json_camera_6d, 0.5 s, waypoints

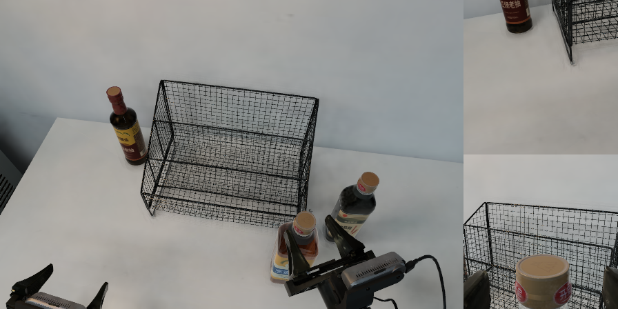R 127 124 568, -33 -79 51, 94 -27 20, 68. L -284 230 637, 20 -49 85, 95 30 -5, 100. Camera 781, 0 -59 -81
{"right": {"position": [0.127, 0.124, 0.568], "rotation": [0.020, -0.549, -0.835, 0.942, -0.269, 0.199], "gripper": 0.068}, "left": {"position": [-0.284, 0.230, 0.637], "rotation": [0.227, -0.821, -0.523, 0.954, 0.295, -0.050], "gripper": 0.100}}

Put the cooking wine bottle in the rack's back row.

{"right": {"position": [0.118, 0.108, 0.576], "rotation": [0.021, -0.525, -0.851, 0.946, -0.265, 0.187], "gripper": 0.068}, "left": {"position": [-0.284, 0.230, 0.637], "rotation": [0.227, -0.821, -0.523, 0.954, 0.295, -0.050], "gripper": 0.100}}
